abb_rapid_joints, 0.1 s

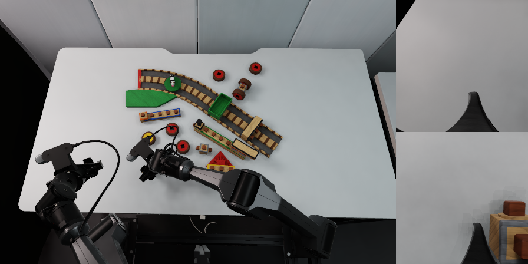R joints 68 143 -111 -10 46 22, 235 203 20, 22 25 -94, 76 -65 0, 53. L joints 41 45 -28 -20 41 29, 178 388 200, 51 25 -82, 43 -91 0, 53. Camera -5 37 954, 37 1 -93, 2 -100 0
T_ROB_R: MoveAbsJ [67.8,143.2,-111.3,-9.7,46.3,22.3], vmax, fine, tool0;
T_ROB_R: g_MoveTo 53.2;
T_ROB_L: MoveAbsJ [41.4,44.8,-27.6,-20.4,40.7,29.4], vmax, fine, tool0;
T_ROB_L: g_MoveTo 53.4;

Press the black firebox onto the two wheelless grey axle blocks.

T_ROB_R: MoveAbsJ [68.0,140.2,-109.9,-9.2,49.0,21.7], vmax, fine, tool0;
T_ROB_R: g_MoveTo 53.5;
T_ROB_L: g_MoveTo 54.1;
